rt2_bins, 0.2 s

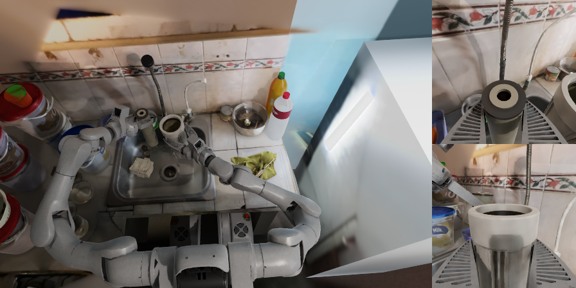R 598 126 220, 74 65 -17, 66 -74 8, 106. L 664 265 258, 72 -36 -59, -45 -89 0, 68. Camera -94 -47 1230, 52 -1 -85, -6 -100 -2

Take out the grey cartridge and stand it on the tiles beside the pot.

0 127 134 120 129 129 128 74 133 126 128 127 128 127 144
